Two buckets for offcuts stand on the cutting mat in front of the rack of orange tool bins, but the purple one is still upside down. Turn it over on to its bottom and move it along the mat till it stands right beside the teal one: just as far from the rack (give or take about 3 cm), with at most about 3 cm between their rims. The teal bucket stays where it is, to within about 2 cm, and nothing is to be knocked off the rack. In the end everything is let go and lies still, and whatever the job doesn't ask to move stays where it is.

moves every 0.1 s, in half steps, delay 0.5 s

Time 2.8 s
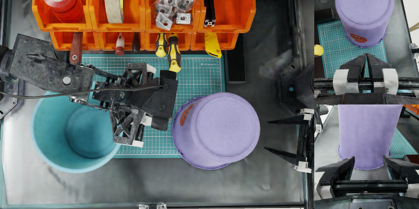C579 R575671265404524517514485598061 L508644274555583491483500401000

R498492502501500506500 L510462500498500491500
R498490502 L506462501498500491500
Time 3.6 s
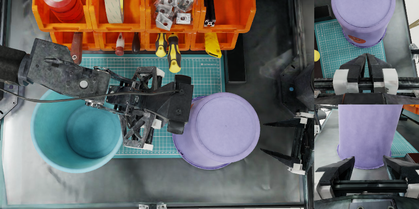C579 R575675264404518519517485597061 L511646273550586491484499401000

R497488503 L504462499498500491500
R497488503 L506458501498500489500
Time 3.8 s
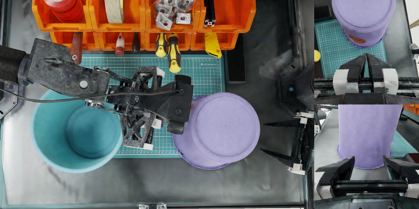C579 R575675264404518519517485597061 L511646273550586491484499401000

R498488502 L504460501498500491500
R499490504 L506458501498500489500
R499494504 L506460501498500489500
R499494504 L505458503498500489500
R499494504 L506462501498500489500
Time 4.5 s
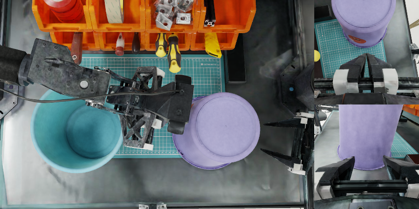C579 R574674264403517519517485597061 L511646273550586491484499401000

R499496504 L504460501498500489500
R499496504 L505460503500500490500
R500498502 L504462501500500492500
R499498504 L504460501498500491500
R499498504 L506460501498500491500
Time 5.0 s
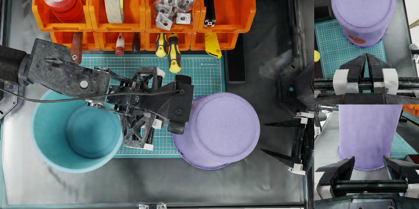C579 R574674264403517519517485597061 L511646273550586491484499401000

R499498504 L506458499498500489500
L506460501498500489500
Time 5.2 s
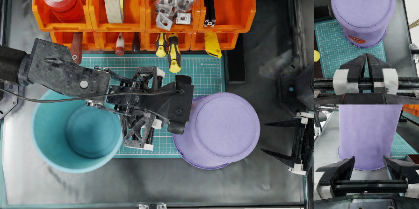C579 R574674264403516519517486598061 L511645273550586491484499401000

L505460503498500489500
R495498503 L512474501498500491500
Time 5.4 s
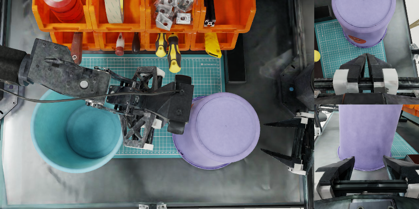C579 R574674264403516519517486598061 L511646273550586491484499401000

R491498504 L516488499499500494500
R487498503 L524512503500500498500
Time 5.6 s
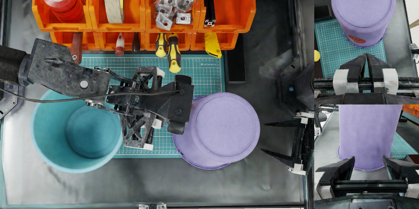C579 R574674264403516519517486598061 L511646273550586491484499401000

R483498503500500502500 L528528502500500498500
R485498501 L524520501500500498500
R484500501 L524524503499500496500
R483500504 L523530505499500496500
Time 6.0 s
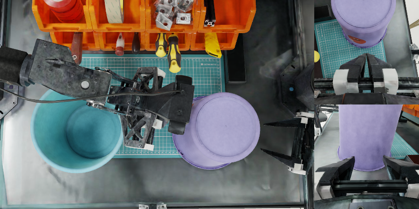C579 R574674264403516519517486598061 L511647272550586491484499401000

R485500503500500502500 L521522507
R483500503 L516528512500500498500
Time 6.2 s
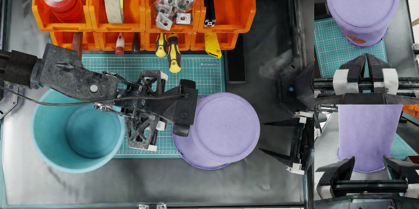C579 R573673265403516519517486598061 L513652272547588491484499401000

R483502503502498502500 L514532513
R485502505 L512518513
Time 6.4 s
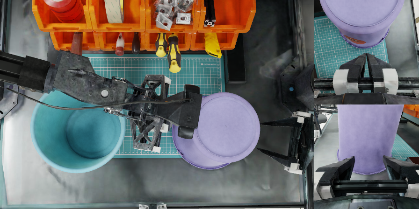C579 R572673265403515519517487598061 L514657272546589492484499401000

R489502502 L509502514501498496500
R489500502503500503500 L507494514
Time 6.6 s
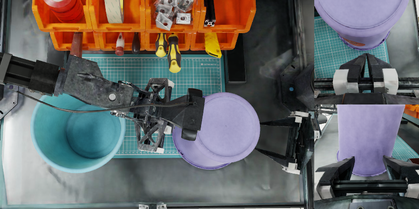C579 R570673265403515519517487598061 L516662271545589491484499401000

R485502505 L516486512
R482502506 L525478509499498494500
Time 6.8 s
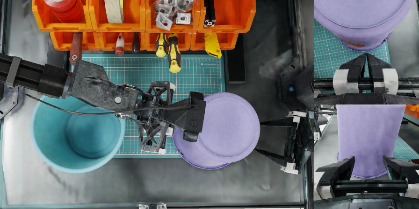C579 R569673265403515519517488598061 L516667271544589491483499401000

R483502504 L531464507497498493500
R486502507 L535452508498498491500
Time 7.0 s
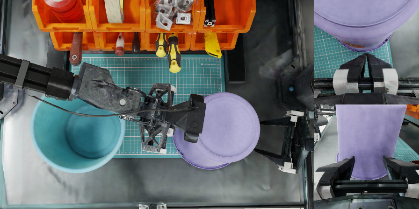C579 R567673265403514519517488598061 L517671271543590492483499401000

R491504506 L533444509498498489500
R493504505 L529446508498500489500
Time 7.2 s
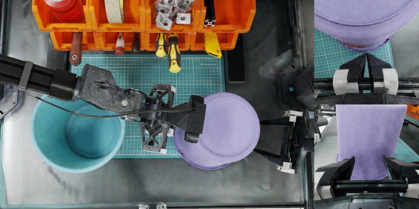C579 R567673265403513519517488598061 L517674271542590492483499401000

R494504507 L527446508498500489500
R495504505 L527444508498500489500
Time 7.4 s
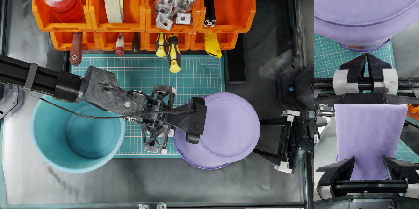C579 R565673266403513519517488598061 L517676271541591492483499401000

R494504507 L529442510500498490500
R496504509 L527442510499498487500
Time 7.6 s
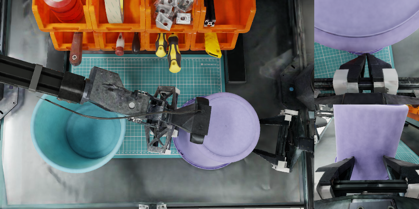C579 R564672266403513519517488598061 L519675271541591492484499401000

R496504511 L525444509499498487500
R496504511 L525444509497498485500
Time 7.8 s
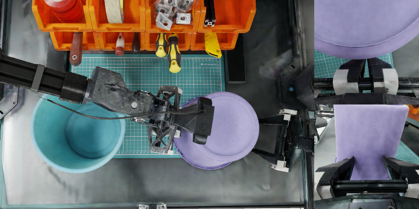C579 R563672266403512518517488598061 L520674271541591492483499401000

R497502514 L525446509497498485500
R497504514 L525446509497498485500
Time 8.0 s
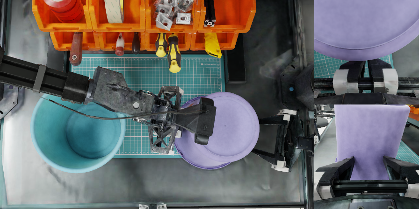C579 R563672266402513517516488598061 L521674270540592492483499401000

R495502513 L525446509497498485500
R496504511 L525446509497498485500
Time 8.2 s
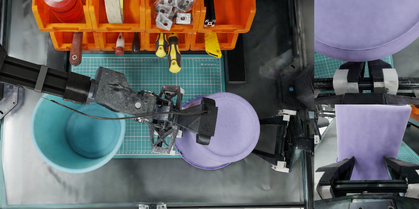C579 R563673265402513517515488598061 L521674271539592492483499401000

R496504511 L525446509497498485500
R493504513 L525446509497498485500
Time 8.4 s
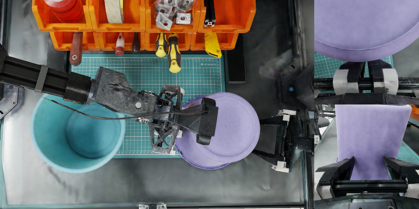C579 R563673265402513517515488598061 L521674271538592492483499401000

R489504514 L525446509497498485500
R489504514 L525446509499498485500
R490504516 L525446509499498485500
R491504514 L527444510497498483500
R491504514 L527442508497498483500
R491504514 L527444510497498483500
R491504514 L527442508497498483500
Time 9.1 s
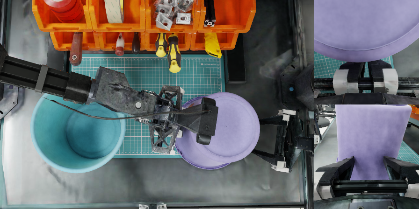C579 R563672265402513516515488598061 L521674271538592492483499401000

R491504514 L527444508497498483500
R491504514 L527444508497498483500
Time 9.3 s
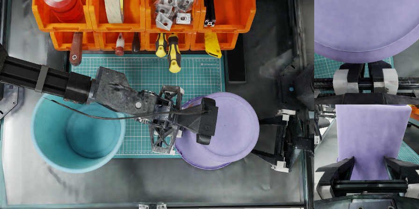C579 R563672265402512516515488598061 L521674271538592493483499401000

R493496513 L527436508496498479500
R495488513502504500500 L527426508497498477500
R498464510502504502500 L530402504495498466500
R501444506505504505500 L530376502493498456500
R503432505502504509500 L531356498490500449500
R503430503502504509500 L531346496491500445500
R503430503502504509500 L530346494489500445500
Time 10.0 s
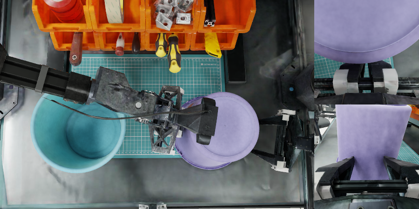C579 R563672265402513516515488598061 L521674271538592493483499401000

R502430502500504508500 L528346494489500445500
R502430500502504509500 L526346493491500445500
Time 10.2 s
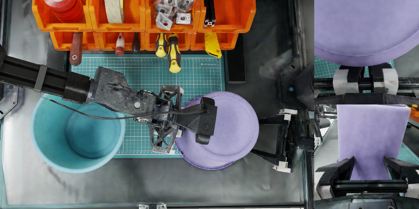C579 R563669265402512516514488598061 L521673271541591493483499401000

R500428498500506508500 L526346495491498445500
R500436498500506508500 L524350495491500447500
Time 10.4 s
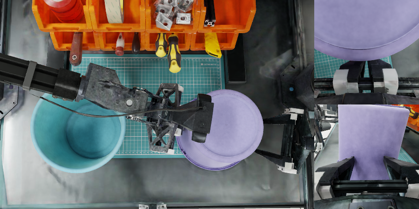C579 R564663265402510516514488598061 L522668271549587491484499401000

R498442500498506508500 L522356494490502451500
R496456501499506506500 L519374496493502458500
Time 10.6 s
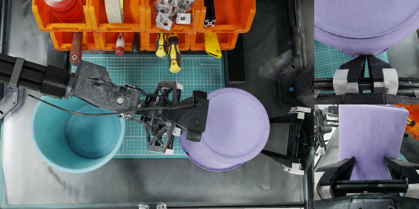C579 R565657265401508515514487598061 L523662270556582490484499401000

R493468503499506504500 L517386497493500464500
R491482502500506502500 L516400501494500470500
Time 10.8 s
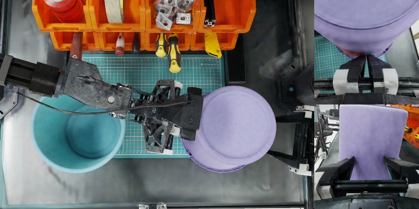C579 R566651264401505514513486598061 L524657270564576489484499401000

R489488504502508502500 L514408501495500474500
R489492506502508502500 L514414503495500474500
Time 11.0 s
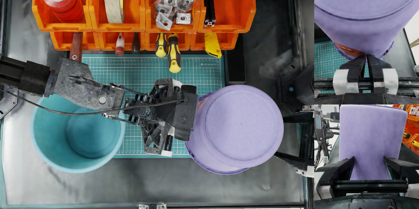C579 R566646263401503514513487598061 L525651269570570488484499401000

R489494506502508502500 L514414503497500475500
R489494506500508502500 L514414503497502477500
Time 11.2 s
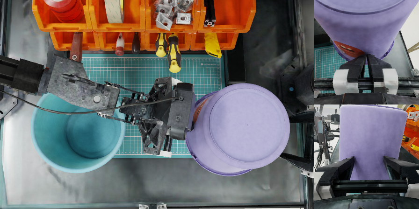C579 R567642263401502513513487598061 L525648268574566487484499401000

R489496506502508500500 L512414503497502477500
R489496506500508500500 L512414503495500476500
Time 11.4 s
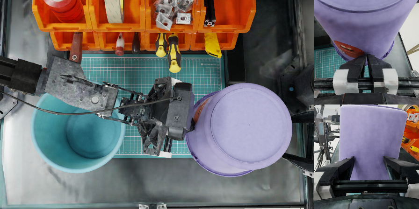C579 R567641263401502513513487598061 L525647268575565487484499401000

R488498508502508500500 L514414503495500476500
R488498508500508500500 L514414503495500476500
